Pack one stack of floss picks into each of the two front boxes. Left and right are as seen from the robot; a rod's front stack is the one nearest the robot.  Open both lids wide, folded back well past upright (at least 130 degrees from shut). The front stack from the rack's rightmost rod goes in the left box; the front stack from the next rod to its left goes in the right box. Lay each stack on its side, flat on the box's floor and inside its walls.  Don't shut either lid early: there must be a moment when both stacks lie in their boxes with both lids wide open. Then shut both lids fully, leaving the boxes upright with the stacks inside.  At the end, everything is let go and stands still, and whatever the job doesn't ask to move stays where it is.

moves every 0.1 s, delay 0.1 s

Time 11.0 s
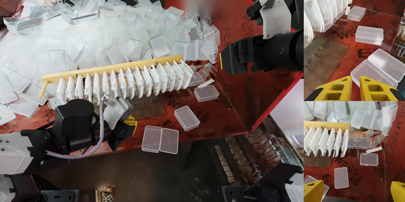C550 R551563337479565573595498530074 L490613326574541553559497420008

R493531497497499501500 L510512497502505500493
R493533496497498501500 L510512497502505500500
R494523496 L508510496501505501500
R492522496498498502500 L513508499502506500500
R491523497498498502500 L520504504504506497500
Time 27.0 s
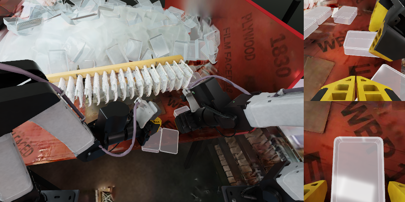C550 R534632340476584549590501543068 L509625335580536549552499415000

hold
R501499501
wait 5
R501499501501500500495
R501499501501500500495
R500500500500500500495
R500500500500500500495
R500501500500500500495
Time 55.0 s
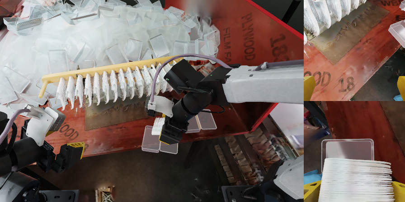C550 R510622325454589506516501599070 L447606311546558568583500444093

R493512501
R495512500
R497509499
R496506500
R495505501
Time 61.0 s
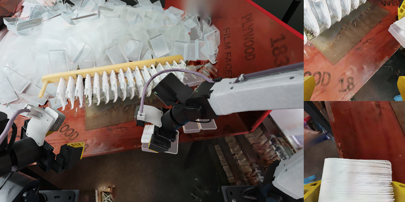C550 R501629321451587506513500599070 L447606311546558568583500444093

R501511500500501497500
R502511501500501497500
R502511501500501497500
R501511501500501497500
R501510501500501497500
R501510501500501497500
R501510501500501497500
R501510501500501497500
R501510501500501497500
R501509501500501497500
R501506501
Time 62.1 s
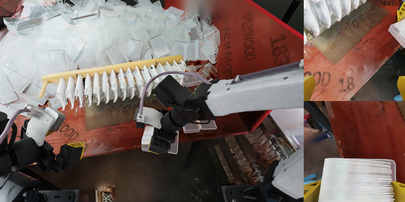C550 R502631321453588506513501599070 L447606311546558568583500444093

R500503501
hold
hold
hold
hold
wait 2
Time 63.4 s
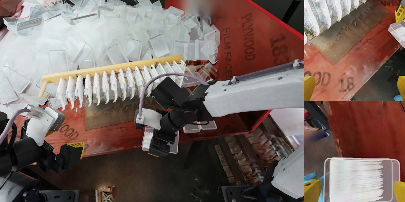C550 R502632321454589506513500599081 L447606311546558568583500444093

hold
hold
R498481497501501502500
R496463494501502504500
R499461494497506508500
R496460501495510515500
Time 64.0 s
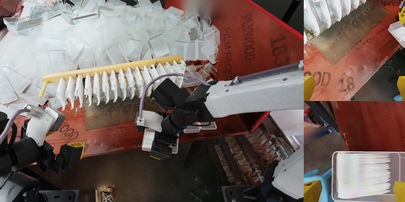C550 R503630318456590504515502599080 L447606311546558568583500444093

R498469502490513517500
R501477500486515518500
R505482497484515518500
R505482495482515519500
R505480494482515520500
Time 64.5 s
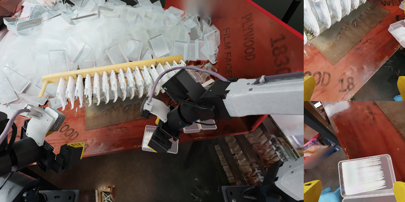C550 R503622320441580505530516594080 L447606311546558568583500444093

R505479493482514520500
R507478493482514520500
R508478493482513520500
R510478493482513520505
R511478492481513520505
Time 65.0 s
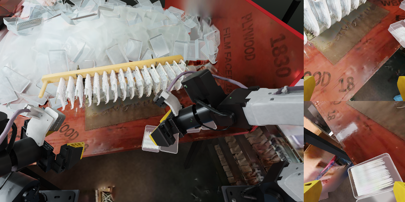C550 R504616320424565507541540582081 L447606311546558568583500444093

R512478492481512520500
R513478493481511520500
R515479494481510520500
R516479494481510520500
R517480494480509520510
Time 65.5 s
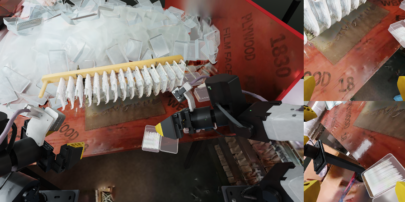C550 R509609320411545512541565564084 L447606311546558568583500444093

R518480495479508520510
R519482498478506519505
R519483499477504519500
R518487501476503517500
R517491502475501516500
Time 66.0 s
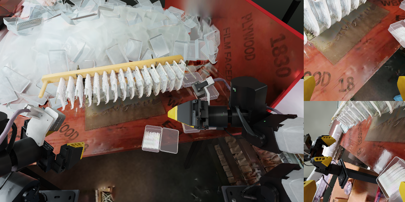C550 R516601324405524518530585543093 L447606311546558568583500444093

R516495504474500514500
R516498506473499513500
R515495509475498512500
R514492513476497512500
R513492514476497511500
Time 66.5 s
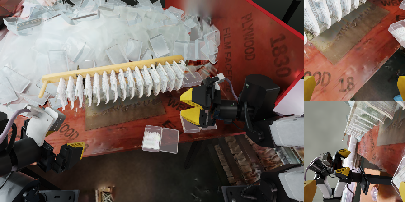C550 R522598330402511519514597517093 L447606311546558568583500444093

R513491517477497510500
R511492520479497509500
R509494520481497507500
R506496514485497505500
R503496511492498503500
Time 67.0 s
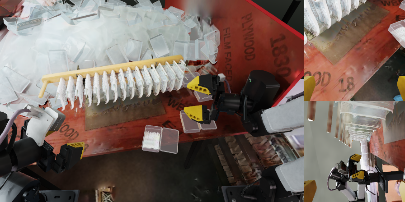C550 R526599338402505517503599489093 L447606311546558568583500444093

R501496511498498502500
R501497512
R500498512
R500497511502499501500
R500497511
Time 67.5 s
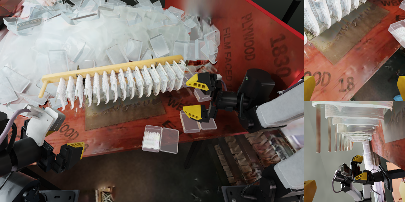C550 R526600341401504516501598482093 L447606311546558568583500444093

R500496509
R501496506
R501496504502499500500
R501495503
R501494503
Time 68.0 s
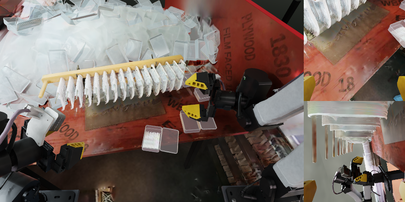C550 R526602342401505516501598480093 L447606311546558568583500444093

R501493503504499501500
R501493504504499501500
R501494503503499500500
R501495503
R501494503504499500500
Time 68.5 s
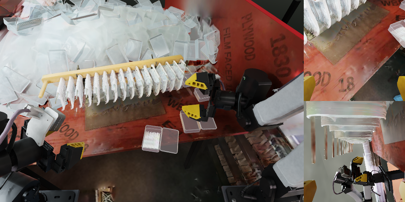C550 R526602342401505516501598479093 L447606311546558568583500444093

R501491503506499501500
R501491503506500501500
R502493503504499500500
R502495503
R502495503
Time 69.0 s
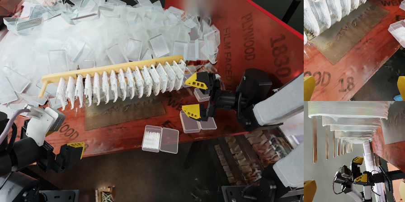C550 R526602342401504516501598479093 L447606311546558568583500444093

R501492503505499500500
R501492503506499500500
R501492503506499501500
R501491503506499501500
R501493503504499500500
R501495503
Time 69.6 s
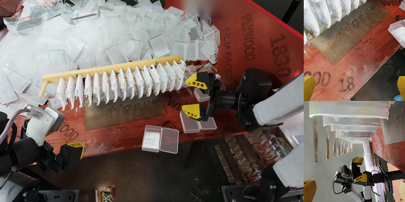C550 R526601343401504516501598481093 L447606311546558568583500444093

R501494503503499500500
R502492503505500500500
R502492503505500500500
R502488505508499501500
R503484506510499501500
R503485506509499501500
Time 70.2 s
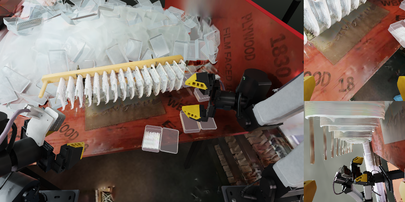C550 R526602343401504516501598480093 L447606311546558568583500444093

R503488505507499500500
R502492503505499500500
R502495502503500500500
R502496501502500500500
R502496501
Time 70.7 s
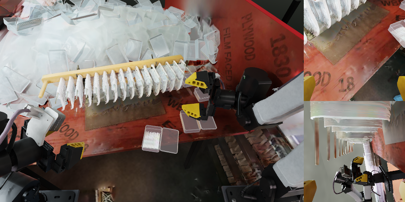C550 R526601343401504515501598481093 L447606311546558568583500444093

R502496501
R502496501
R502496501
R502496501
R502496501
R502496501
R501496501
R501495500503500500500
R501496500503499500500
R501495500503499500500
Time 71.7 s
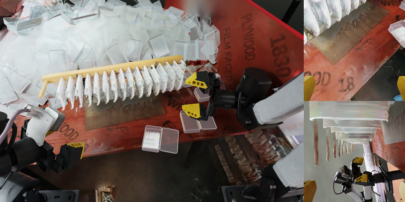C550 R526601343401504516501598480093 L447606311546558568583500444093

R501496500
R500495501503500500500
R500495501503500500500
R500495501503500500500
R500495501503500500500
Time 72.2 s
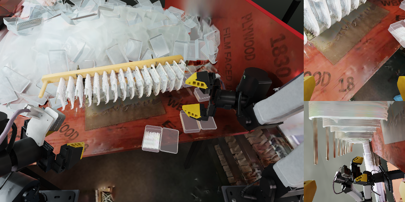C550 R526601343401504515501598480093 L447606311546558568583500444093

R500495501503500501500
R496493512505499501500
R492491523506499501500
R491496532503499500500
R491502533501500500500
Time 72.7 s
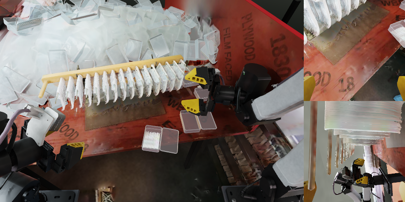C550 R525599347401503516501599485093 L447606311546558568583500444093

R491506530499500500500
R490508527498500500500
R492505518
R493506516
R493508516
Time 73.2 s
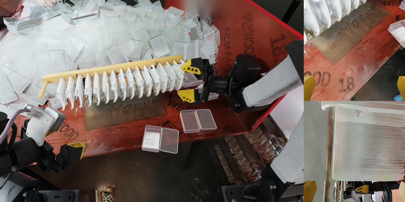C550 R524600358401502515500599487093 L447606311546558568583500444093

R493509516497501500500
R493508514497501500500
R493507513497501500500
R494507513
R494507512
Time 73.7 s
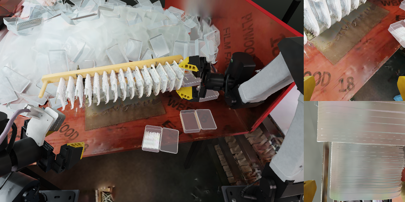C550 R523601362401502515500599486093 L447606311546558568583500444093

R494508511
R495508508
R497509504497501499500
R497508503497500499500
R497506503
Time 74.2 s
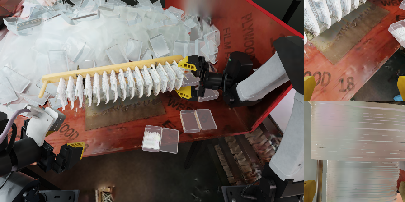C550 R522603364401503515501599484093 L447606311546558568583500444093

R497504503
R497503504
R497503504
R497503504
R497503504
R497503504
R497503504
R497504503
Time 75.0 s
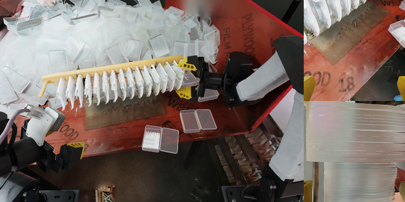C550 R522603364401503515501599483093 L447606311546558568583500444093

R497504501
R498502501
R499501501
hold
hold
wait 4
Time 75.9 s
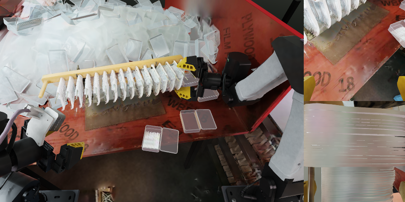C550 R522604365401504515501599483093 L447606311546558568583500444093

hold
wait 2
R500500500500500500495
R500500500500500500495
R500500500500500500492
R500500500500500500492
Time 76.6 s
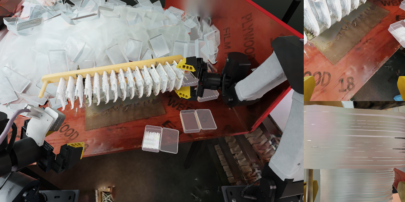C550 R522604365401504515501599483088 L447606311546558568583500444093

R500500500500500500492
R500500500500500500492
R500500500500500500492
R500500500500500500492
R500500500500500500492
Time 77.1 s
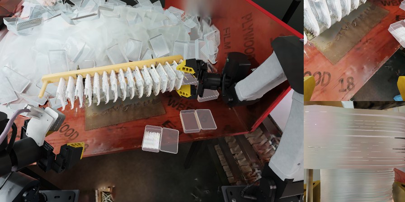C550 R522604365401504515501599483073 L447606311546558568583500444093

R500500500500500500492
R500500499500500500492
R500500499500500500495
R500500499500500500495
R503500486498500500506
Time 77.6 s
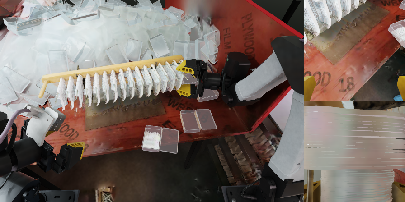C550 R522604365401504515501599483070 L447606311546558568583500444093

R506500472496500500500
R510499462496501500500
R512498457496500500500
R513498457497500500500
R512498456498499500500
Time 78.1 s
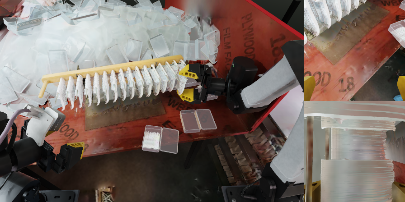C550 R523602357402504518501598483070 L447606311546558568583500444093

R511499455498498500500
R511499455497497500500
R510501460499497499500
R508502465502497498500
R503502475507496496500
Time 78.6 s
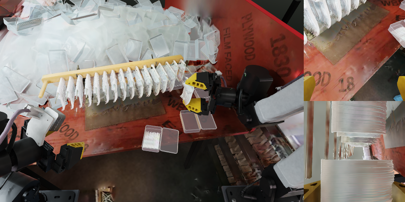C550 R526600344402505519502599484070 L447606311546558568583500444093

R500501482512496495500
R499498486517496494500
R499495488520497493500
R498494490522497492500
R498493493524497492500
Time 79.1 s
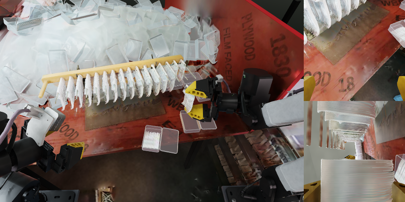C550 R527603338402513516511599489070 L447606311546558568583500444093

R499491496526497492500
R499490498526497491500
R500490498526497491500
R500490498527497490500
R501491498527497489500
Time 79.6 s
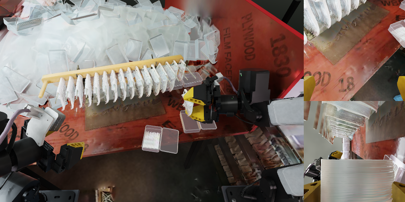C550 R526605335404522515524597507070 L447606311546558568583500444093

R501492498526497488500
R502492499527497487500
R503493500526496486500
R504493501526495485500
R505493502526495484500
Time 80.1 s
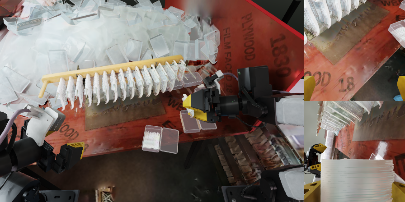C550 R527606333408536516540587528070 L447606311546558568583500444093

R507494502526494483500
R509494503525493482500
R511496504524492481500
R512496505524491480500
R513498505522489480500
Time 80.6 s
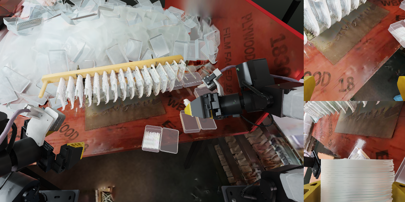C550 R530608331418555518556568547070 L447606311546558568583500444093

R514500506520488479500
R515500507518487479500
R515502507517486479500
R514503507515484479500
R514504507514483479500
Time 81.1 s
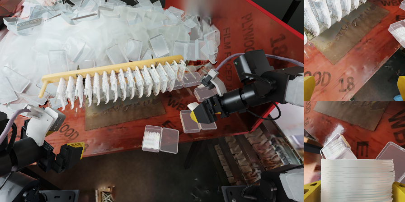C550 R536611331434573516562542566070 L447606311546558568583500444093

R513503508513482480500
R512503508512482481500
R510504508511481481500
R509504508510480482500
R509504508510480482500
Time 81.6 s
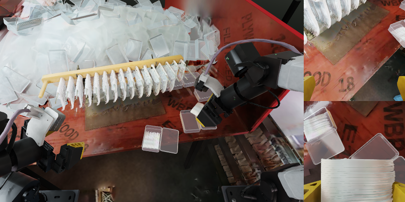C550 R541613333452587511552518583070 L447606311546558568583500444093

R508504508510480483500
R506503508509479484500
R506504507508479484500
R504504508508478485500
R504504507508478485500
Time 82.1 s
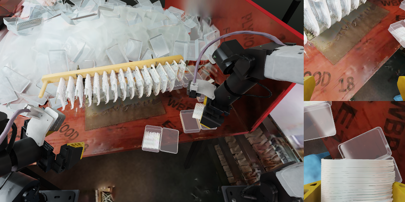C550 R543616335470595508530501596070 L447606311546558568583500444093

R503503507508478486500
R503503507508478486500
R501505508508479488500
R500506509508481490500
R500509508506487493500
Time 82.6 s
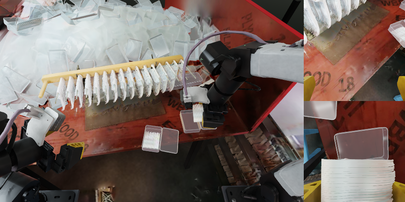C550 R544619336485598509500491600070 L447606311546558568583500444093

R499510508504492496500
R500512504502496498500
R501513501
R501513497
R503514494
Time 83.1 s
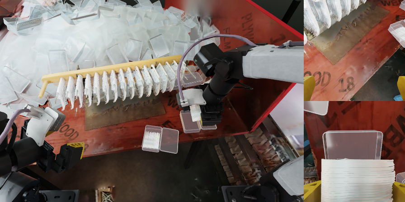C550 R543622340488598514489485598070 L447606311546558568583500444093

R502508494
R500502496499501501500
R500501497
R500501497
R500501497
R500501497
R500501497
R500501497
R500501497
R500501497
R500501497
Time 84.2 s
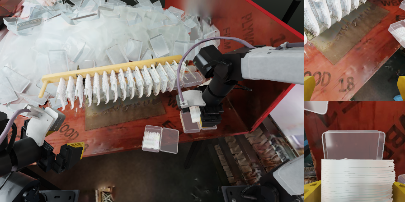C550 R543623340489598514489485598070 L447606311546558568583500444093

R499500498
hold
R499498500
hold
R499498500
R499498500
R499498500
R499498501
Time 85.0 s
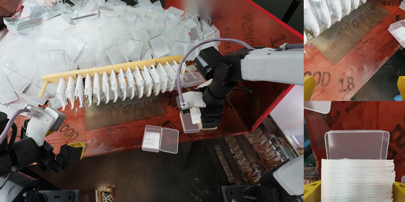C550 R543624339489599513489486598070 L447606311546558568583500444093

hold
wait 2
R497504501
R493508502
R492512501
R493515499
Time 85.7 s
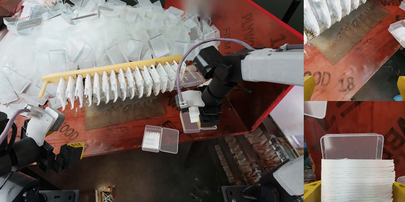C550 R541623340486598516490483598070 L447606311546558568583500444093

R496516497497501498500
R497517497496501498500
R497516497497501498500
R498515497497501497500
R499516496496500497500
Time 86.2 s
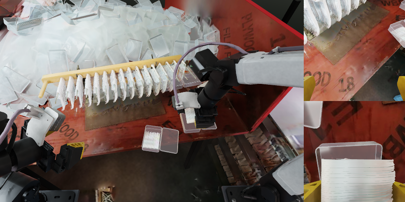C550 R539626341485598516491482598070 L447606311546558568583500444093

R500517497497500497500
R501515497497500497500
R502512496497500497500
R502510498497500497500
R502509498497500497500
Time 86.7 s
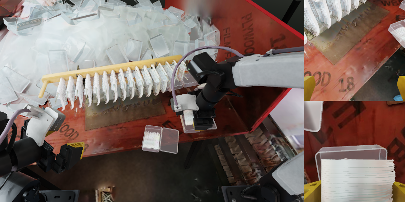C550 R538628340486598516492483598070 L447606311546558568583500444093

R501509498497500497500
R501509498498500497500
R501508498498499497500
R502508498498499497500
R502508498498500497500
R502508498498500497500
R502508498498499497500
R502509498498499497500
R502508498498499497500
R502508498498499497500
R502508498497499497500
R502508498498499497500
R502508498498499497500
R502508498498499497500
R503512498497499496500
R504515497496499495500
R504515497496499495500
R503511498497499496500
R503507499498499496500
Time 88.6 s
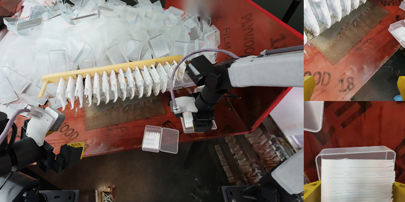C550 R538631340487598513491486599070 L447606311546558568583500444093

R502502500500499498500
R500497501501499500500
R500497501
R501498501
R501498501
R501498501
R500498501
R500498501
R501498501
R501498501
R501498501
R501498501
R500498501
R500498501
R500498501
R501498501
R501498501501500499514
R500498501501500500510
R500498501501500499505
